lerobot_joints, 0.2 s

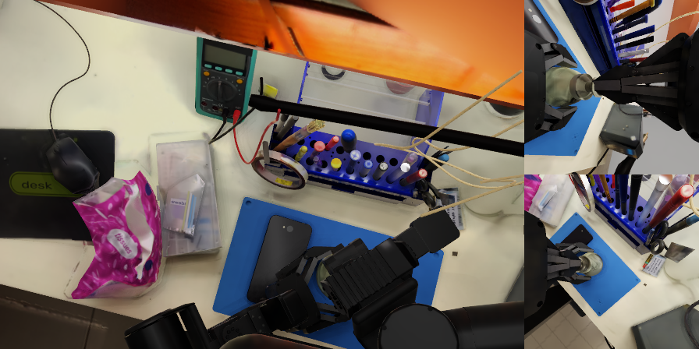R joints -56 -32 114 -132 -144 -63 -71, 213 -59 113, 0 0 -100, -69 -72 0, 0. L joints 19 17 -45 -77 -5 -20 1, 215 -67 28, 62 -72 -31, -76 -65 0, 77. Camera 183 57 1051, 15 4 -99, 25 -97 0
{"right_j1.pos": -56.1, "right_j2.pos": -31.8, "right_j3.pos": 114.5, "right_j4.pos": -131.7, "right_j5.pos": -144.5, "right_j6.pos": -63.4, "right_j7.pos": -71.0, "right_grip.pos": 0, "left_j1.pos": 18.9, "left_j2.pos": 16.6, "left_j3.pos": -45.2, "left_j4.pos": -77.3, "left_j5.pos": -4.9, "left_j6.pos": -20.5, "left_j7.pos": 0.9, "left_grip.pos": 72}

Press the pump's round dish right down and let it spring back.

{"right_j1.pos": -56.2, "right_j2.pos": -31.8, "right_j3.pos": 114.8, "right_j4.pos": -131.5, "right_j5.pos": -144.7, "right_j6.pos": -63.3, "right_j7.pos": -70.9, "right_grip.pos": 0, "left_j1.pos": 18.9, "left_j2.pos": 16.6, "left_j3.pos": -45.2, "left_j4.pos": -77.3, "left_j5.pos": -4.9, "left_j6.pos": -20.5, "left_j7.pos": 0.9, "left_grip.pos": 34}
